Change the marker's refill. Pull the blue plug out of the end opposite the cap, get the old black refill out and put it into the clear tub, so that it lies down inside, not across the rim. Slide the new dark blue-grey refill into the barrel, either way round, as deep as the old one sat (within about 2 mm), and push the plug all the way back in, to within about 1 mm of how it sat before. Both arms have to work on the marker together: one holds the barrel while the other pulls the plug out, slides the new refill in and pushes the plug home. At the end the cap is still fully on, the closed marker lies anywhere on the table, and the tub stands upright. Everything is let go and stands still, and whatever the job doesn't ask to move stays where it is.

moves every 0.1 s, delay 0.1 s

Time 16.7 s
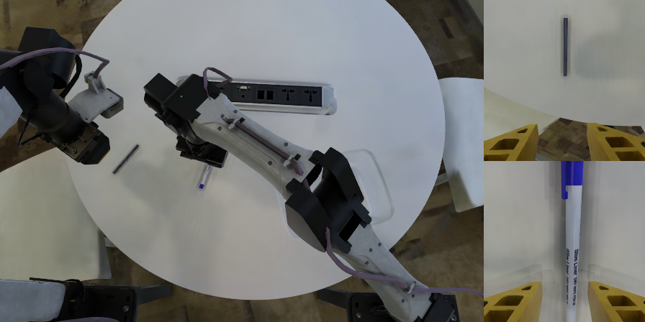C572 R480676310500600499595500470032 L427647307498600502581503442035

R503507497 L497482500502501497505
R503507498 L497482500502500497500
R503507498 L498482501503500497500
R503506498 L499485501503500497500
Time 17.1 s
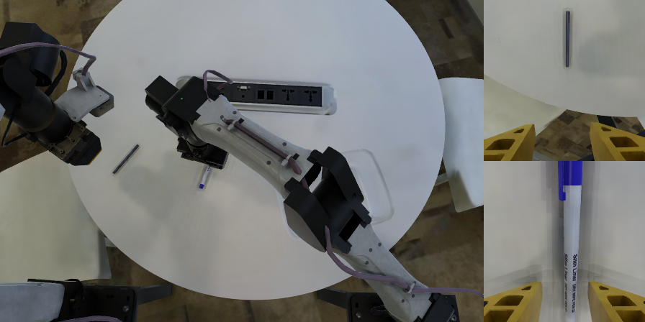C572 R480678310500600499595500469032 L425643305499600503581503441039

R503506498 L499486501503500497500
R503506498 L499487501502500497500
R503506498 L499487501502500497500
R503506497 L499487502502500497500
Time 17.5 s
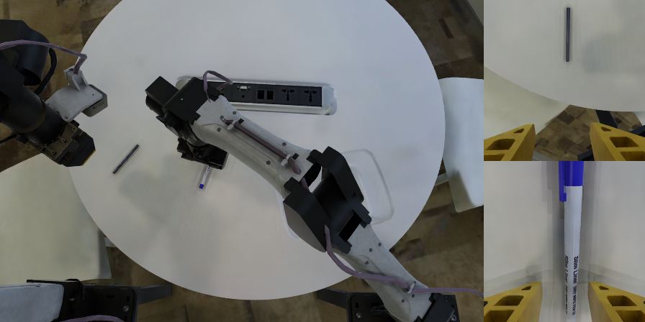C572 R480678310500600499595500469032 L424640304499600504581503442039

R503506497 L501489503502500497500
R504505497 L502492504502500498500
R503504498 L502494504
R502502499 L502495503
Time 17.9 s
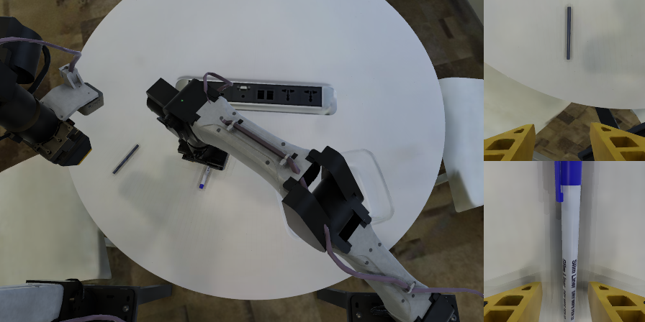C572 R480679310500600499595499469032 L423638304500600504581503442039

L502495503
L502495503
L502496503
L502498502
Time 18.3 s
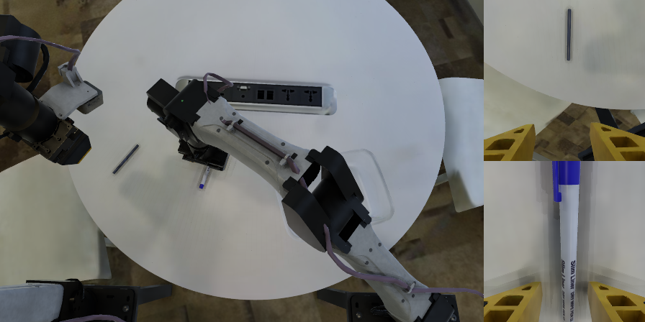C572 R480680309501600499595499469032 L423637304500600505581503442039

hold
hold
hold
hold
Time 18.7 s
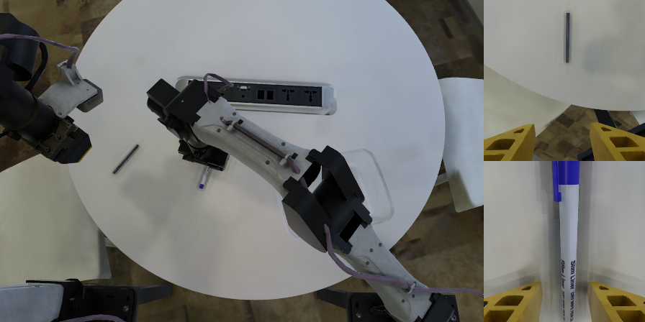C572 R480680309500600499595499469032 L424637304501600506581502442039

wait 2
R501500499500500499468
R501500499500500499468
R501500500500500500491
R500500501500500500493
